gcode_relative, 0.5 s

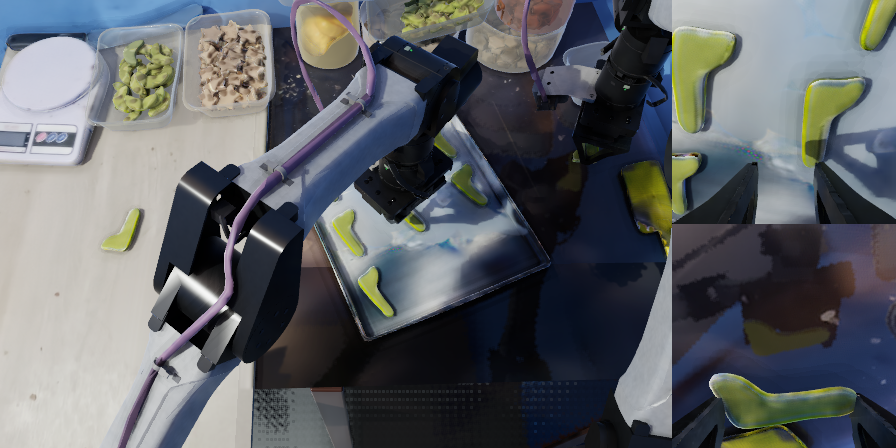R 412 -388 31, -3 1 -100, 86 -52 -2, 64. L 347 -108 40, 1 -1 -100, 54 -84 1, 29. Camera -3 -3 688, 47 -3 -88, -15 -99 -5

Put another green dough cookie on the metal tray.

T1 G91 G1 X-17.5 Y23.0 Z-0.1 A-0.3 B0.0 C-19.2 S53.1
T2 G91 G1 X5.8 Y57.1 Z2.1 A0.7 B0.1 C-7.6 S29.3
